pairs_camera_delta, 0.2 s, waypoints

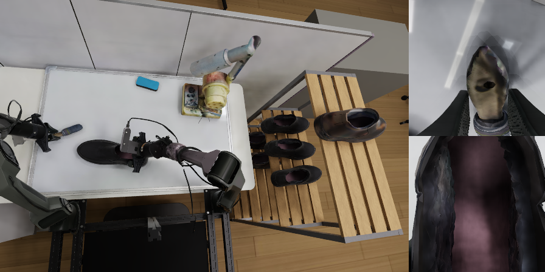R -311 75 935, -70 16 69, 8 -95 29, 75. L -635 -3 944, 13 14 98, -43 -89 18, 25. Camera 1057, 24 -29 -93

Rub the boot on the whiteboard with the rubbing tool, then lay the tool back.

R: position x=+1 y=-5 z=+4 rotation rx=-0.8 ry=+0.2 rz=+1.8 grip=-40 | L: position x=-14 y=-4 z=-1 rotation rx=+1.4 ry=-1.6 rz=-0.6 grip=-25
